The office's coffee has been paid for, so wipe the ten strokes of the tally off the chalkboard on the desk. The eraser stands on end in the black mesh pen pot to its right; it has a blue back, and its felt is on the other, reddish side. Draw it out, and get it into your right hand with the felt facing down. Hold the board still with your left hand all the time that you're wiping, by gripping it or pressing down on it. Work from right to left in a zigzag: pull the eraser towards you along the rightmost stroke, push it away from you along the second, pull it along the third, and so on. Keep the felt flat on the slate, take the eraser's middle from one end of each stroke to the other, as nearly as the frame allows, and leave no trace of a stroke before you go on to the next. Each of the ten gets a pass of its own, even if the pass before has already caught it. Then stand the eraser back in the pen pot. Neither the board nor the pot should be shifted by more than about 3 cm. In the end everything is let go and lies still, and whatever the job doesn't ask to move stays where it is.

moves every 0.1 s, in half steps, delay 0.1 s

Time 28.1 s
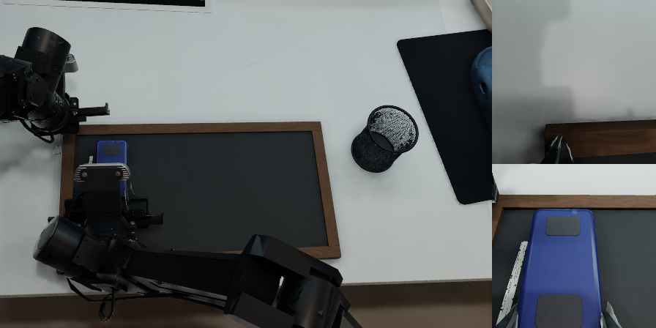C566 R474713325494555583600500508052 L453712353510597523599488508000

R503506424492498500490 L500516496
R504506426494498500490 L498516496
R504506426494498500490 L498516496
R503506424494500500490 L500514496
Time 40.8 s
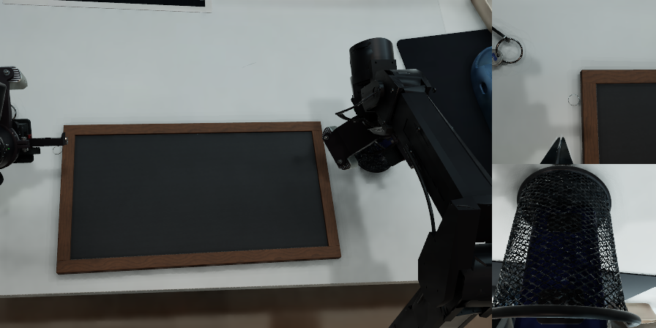C566 R594694351549584522458501591060 L443687336508584553599489504000

hold
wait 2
R498484500
R498470500
R490444493
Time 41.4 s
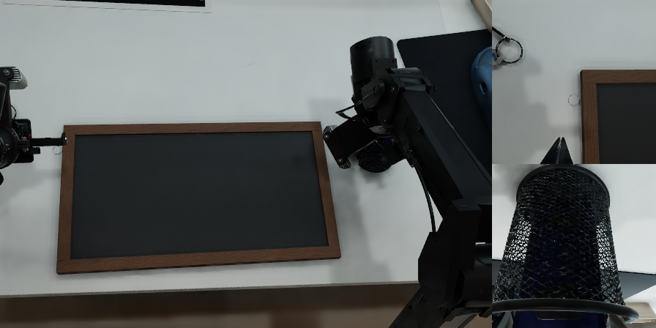C566 R594693352549584522458501591059 L443687336508584553599489504000

R483426485
R479410483
R481406481
R491442483
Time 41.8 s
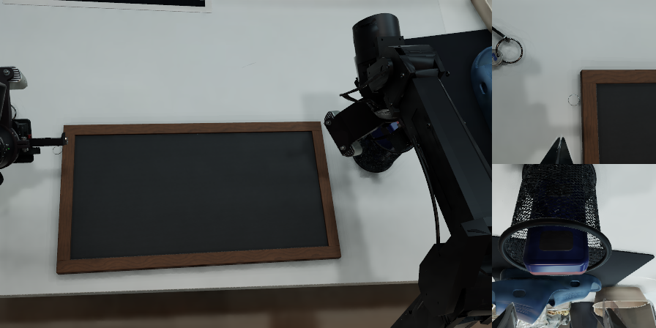C566 R591679351548584524456500590059 L443687336508584553599489504000

R501478486
R505500490
R502500494
R502500496
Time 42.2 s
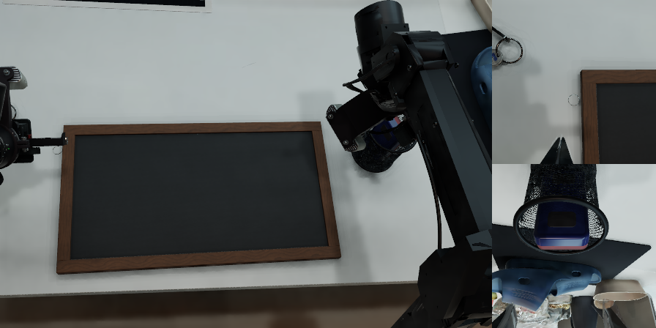C566 R590674350549584523457500590059 L443687336508584553599489504000

R502500496
R502500496
hold
hold
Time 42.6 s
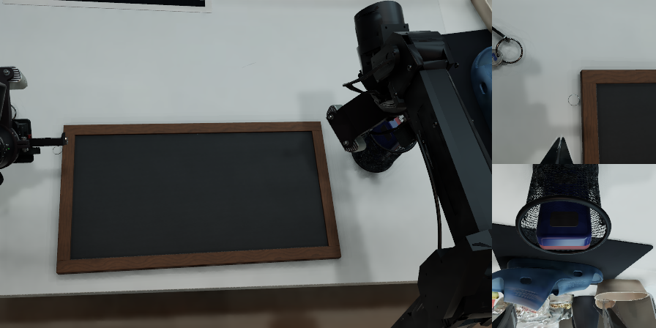C566 R590674350549584523457501590059 L443687336508584553599489504000

hold
hold
hold
hold
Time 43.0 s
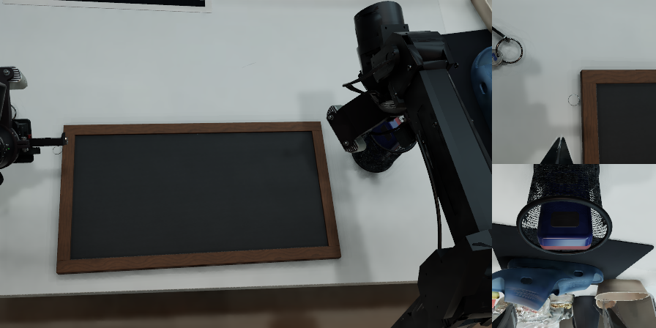C566 R590674350549584522457501590059 L443687336508584553599489504000

hold
hold
hold
hold
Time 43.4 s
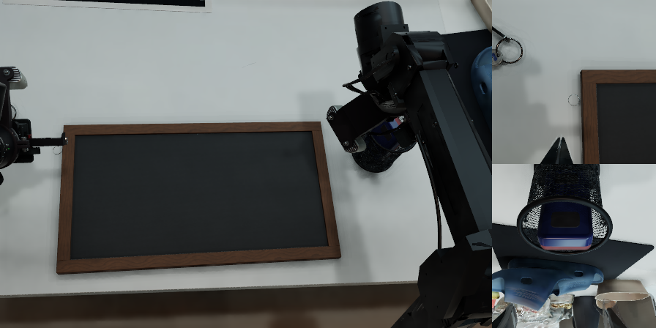C566 R590674350549584522457501590059 L443687336508584553599489504000

hold
hold
hold
